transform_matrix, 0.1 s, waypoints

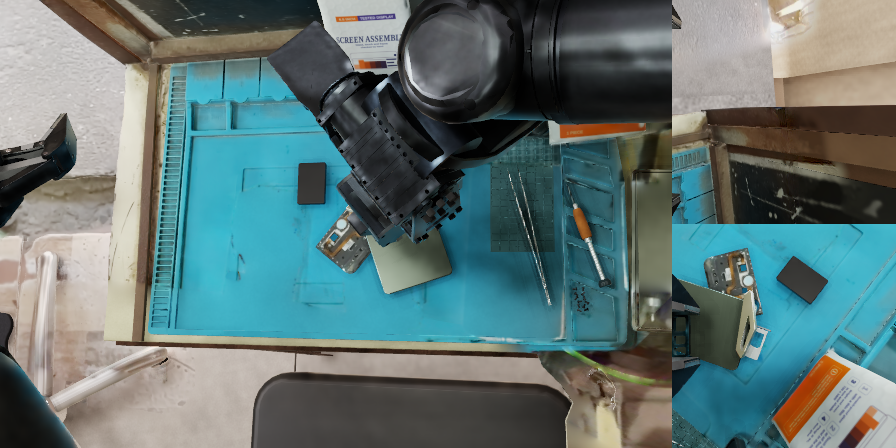R 283 -100 52, 0 8 -100, 61 -79 -6, 33. L 359 234 150, 81 -9 -57, -11 -99 -1, 107. Camera 145 -197 726, 18 23 -96, 3 -97 -23
right matrix: 0.790 0.613 0.000 0.283 0.611 -0.788 0.075 -0.100 0.046 -0.059 -0.997 0.052; gripper: 0.033
left matrix: 0.570 -0.110 0.814 0.359 -0.070 -0.994 -0.086 0.234 0.818 -0.008 -0.575 0.150; gripper: 0.107

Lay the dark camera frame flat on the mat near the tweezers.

right matrix: 0.638 0.770 -0.007 0.265 0.769 -0.636 0.061 -0.108 0.042 -0.044 -0.998 0.052; gripper: 0.026
